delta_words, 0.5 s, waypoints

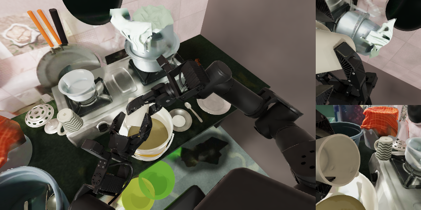R -81 514 288, -79 58 -21, 52 81 28, 76. L -74 492 295, 29 -10 95, 84 -45 -30, 108. Camera 819, 0 84 54, 100 0 0

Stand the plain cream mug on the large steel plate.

R right 8 up 4 away 23 tipaway 0 close 41 L left 8 down 10 near 27 tipnear 1
